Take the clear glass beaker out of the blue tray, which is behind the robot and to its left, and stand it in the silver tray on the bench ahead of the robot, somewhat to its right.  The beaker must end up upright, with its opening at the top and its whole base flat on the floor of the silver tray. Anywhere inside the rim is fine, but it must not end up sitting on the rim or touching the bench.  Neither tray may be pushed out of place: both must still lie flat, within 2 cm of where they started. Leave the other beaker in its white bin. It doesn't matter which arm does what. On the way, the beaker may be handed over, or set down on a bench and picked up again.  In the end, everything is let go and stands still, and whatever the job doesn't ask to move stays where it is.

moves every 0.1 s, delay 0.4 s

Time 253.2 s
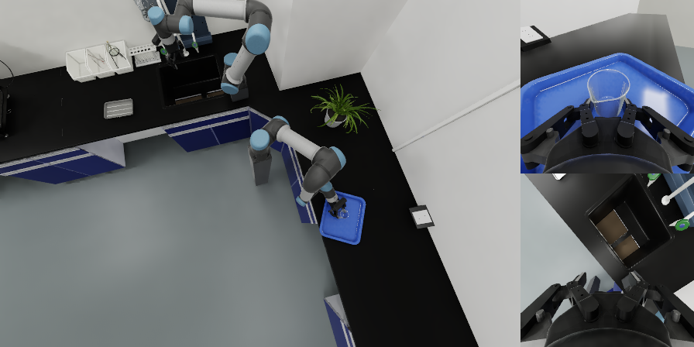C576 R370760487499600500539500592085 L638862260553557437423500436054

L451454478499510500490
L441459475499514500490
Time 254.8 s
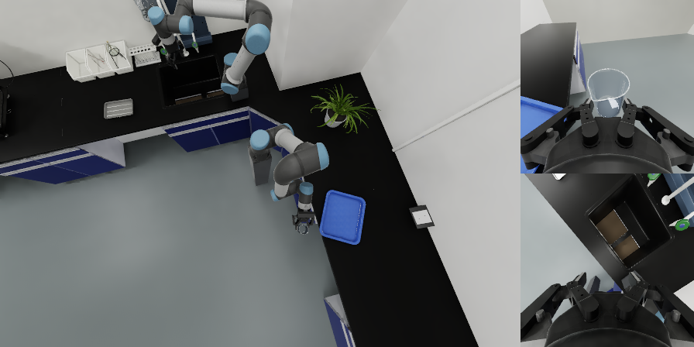C576 R370760487499600500539500592085 L555826235496558419400500505054

R490503487501489503500 L421488504499521500490
R487503483502485504500 L421489506499521500490
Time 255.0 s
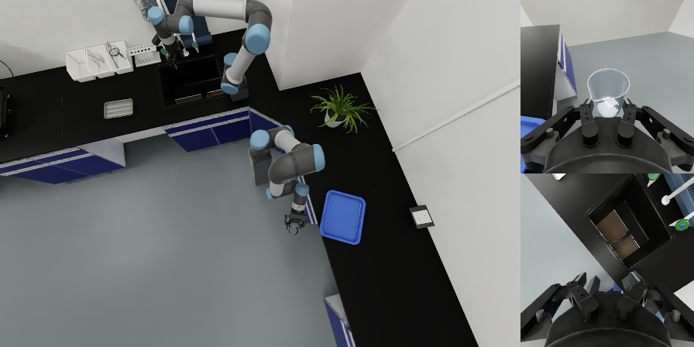C576 R370760487499600500539500592085 L544825234488558419401500515054

R483505477501479506500 L422489510499521500490
R481505473501476508500 L422489512499521500490
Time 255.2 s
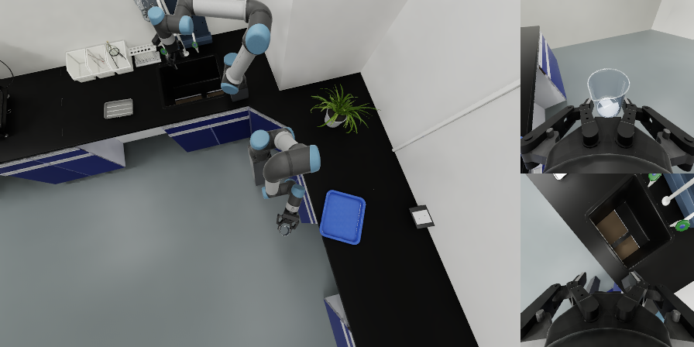C576 R370760486498600500538500593085 L526822234473558423405500532054

R479507471501474508500 L422490515500521500490
R479506470501474508500 L422491516500522500490
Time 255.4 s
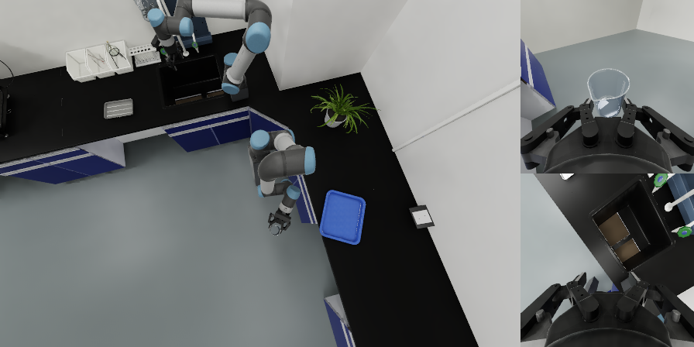C576 R368760484496600501531500595085 L512821235463558427411499545054

R480507470500474508500 L423491520499522500490
R481507470499475508500 L424491522499522500490
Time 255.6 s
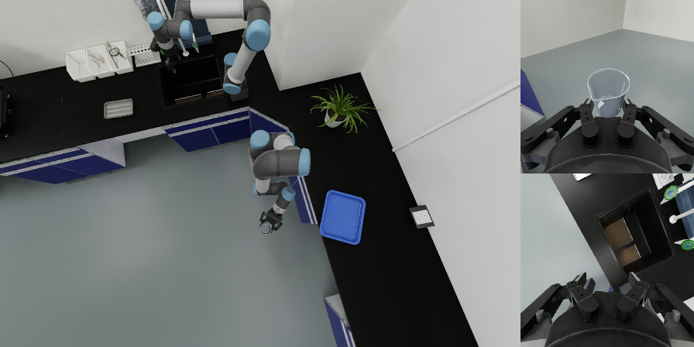C576 R365761480492600501518500598085 L497819237454558433417500556054

R481507470498475508500 L424492526499521500490
R481507469497474508500 L425492527500521500490
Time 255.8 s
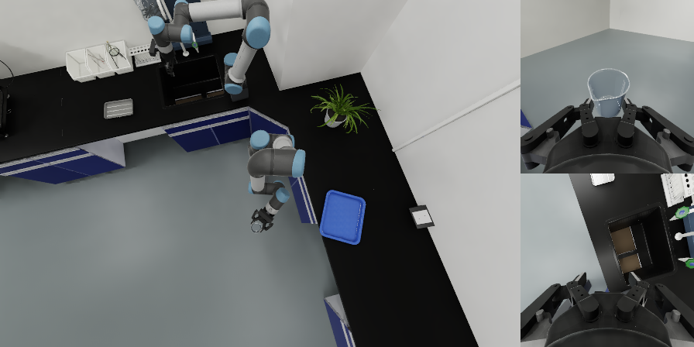C576 R361762475487599500502500600085 L483818240445558440426499567054

R482507468497474507500 L427493531499521500490
R483508468496474507500 L429492534499521500490
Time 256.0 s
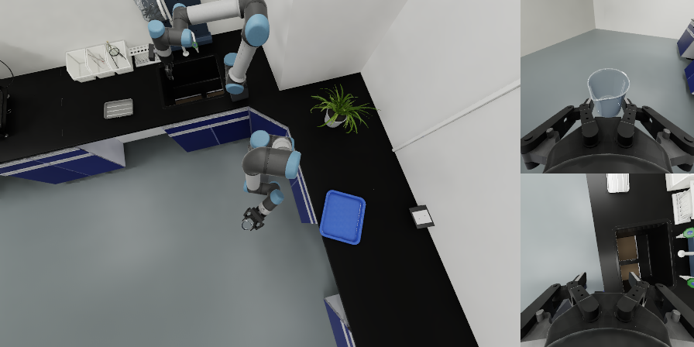C576 R357764469482598497485500599085 L469817243437558448436500577054

R483508468496474507500 L430493538499522501490
R483507468495474507500 L432493540500522501490
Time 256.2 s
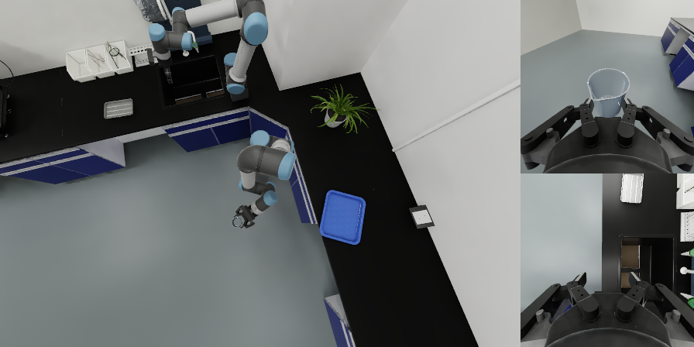C576 R353765464477597493470500595085 L455816248431558457447500585054

R484508468495475506500 L434494543500522501490
R485508468494475505500 L435494546499521500490
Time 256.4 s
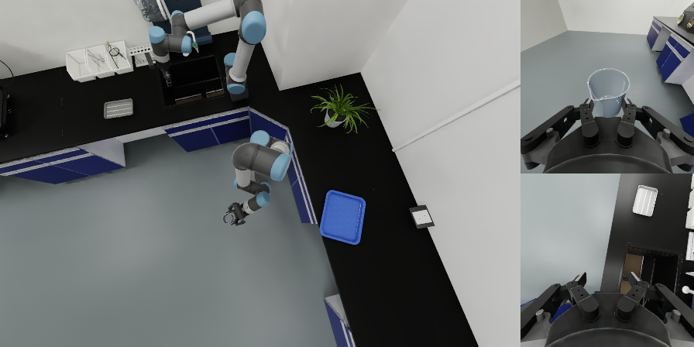C576 R351766460475596488458500591085 L445815252427558464456499590054

R486508467494474505500 L438494549499521500490
R486507466494474505500 L439494551499521500490
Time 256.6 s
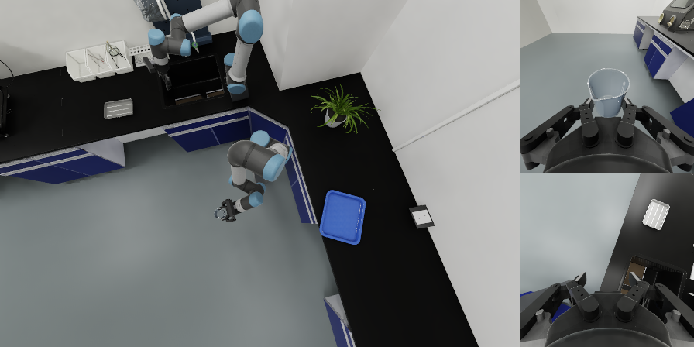C576 R348767454473595481444500583085 L432815259423558474468500595054

R487508466493474505500 L443494554500521501490
R487508466492475504500 L444494557500521501490
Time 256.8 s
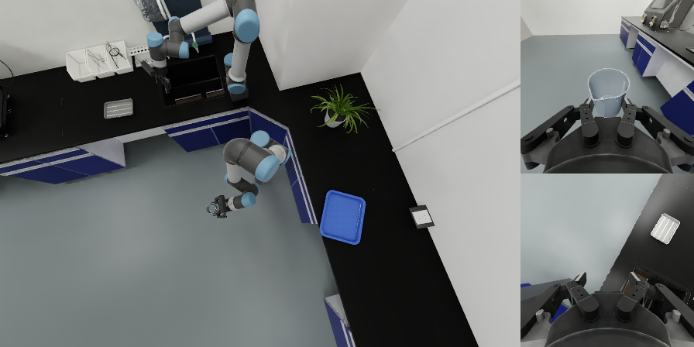C576 R344769447474592472428500570085 L417814269419558489486499599054

R489508466492474503500 L448495560500522501490
R490508466492474503500 L449496561499522501490
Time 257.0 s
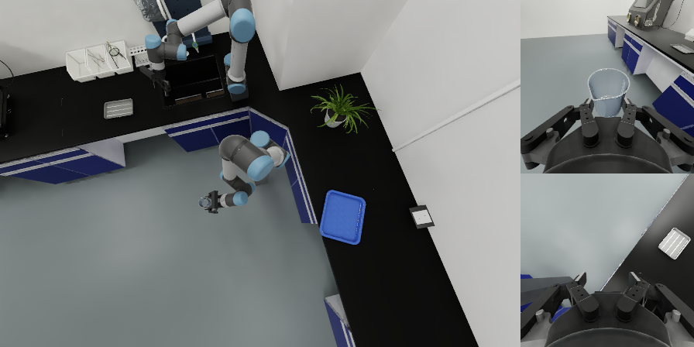C576 R341771441476590465418501557085 L405814279419558499499500600054

R492509466492474502500 L453496563499522501490
R494510466492475502500 L455496565499521500490
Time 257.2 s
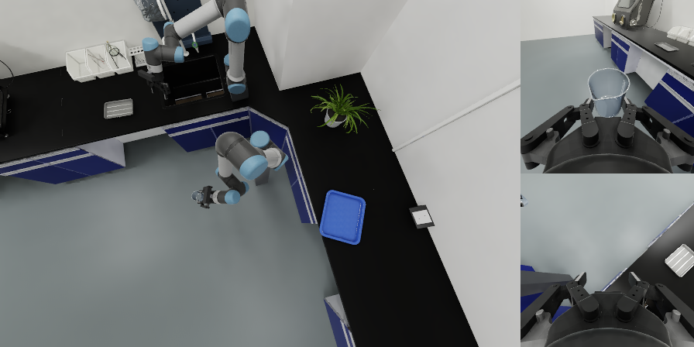C576 R339773435480588457410501543085 L395813289419558511512499599054

R496511466492475501500 L459497568500521500490
R498512466492474500500 L460497568500521500490
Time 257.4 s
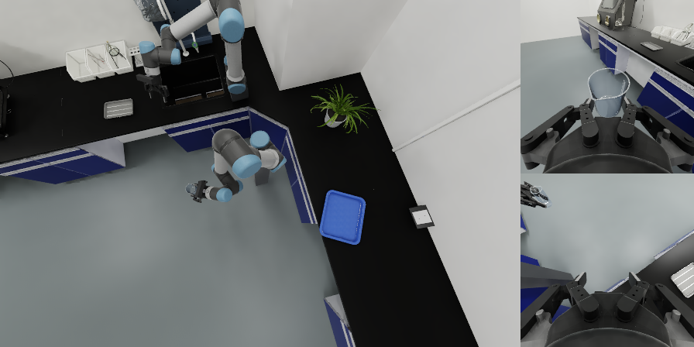C576 R337774429486585450404501527085 L385813300421558522526499597054

R501513466492474499500 L463498570500522501490
R504513466492474499500 L465499571500522501490
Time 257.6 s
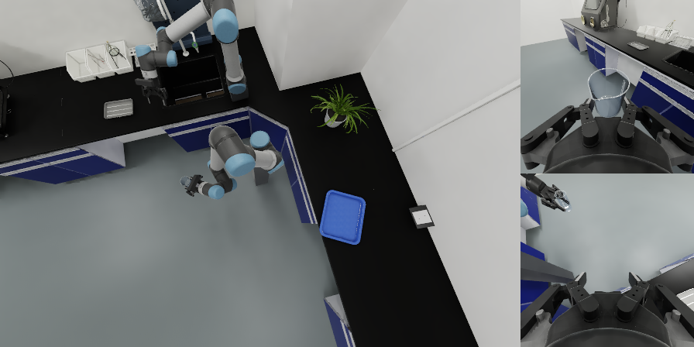C576 R336776423494583444401501511085 L377812312425558532539500592054

R507512470493478499500 L469499573500521501490
R507510474494480498500 L470499573500521500490
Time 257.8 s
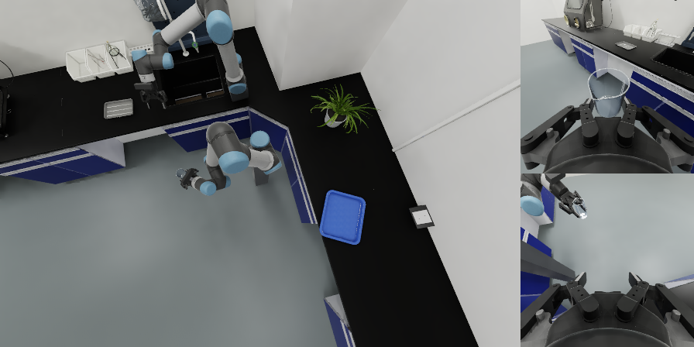C576 R335778417503580440400501495085 L369812324430558542551500586054

R506508482496486499500 L473500574500521500490
R505506487497489499500 L474501574500521500490
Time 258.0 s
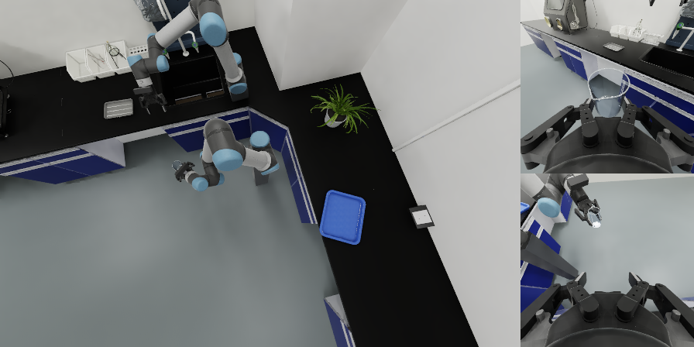C576 R336781411514576437402501479085 L363812337436558551563500578054

R503503494498495500500 L479501567500516500490
R501500496 L482500559500512500490
